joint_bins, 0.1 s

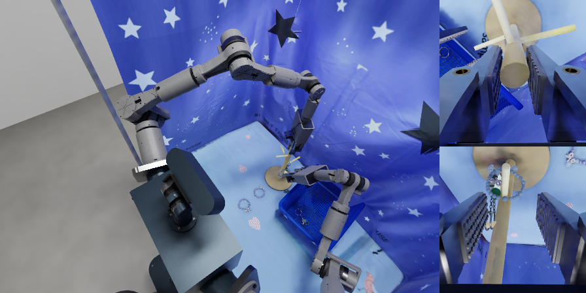R joints -46 105 89 -89 32 101 137, 475 43 176, 13 51 -85, -99 15 -6, 39. L joints 148 -92 -97 -53 -15 -64 19, 502 106 268, 0 1 -100, 53 85 1, 19. Camera -81 -212 1117, 32 48 -82, 83 -56 0

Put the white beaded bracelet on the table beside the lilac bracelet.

128 129 128 134 127 122 130 127 128 128 128 128 128 128 128 41
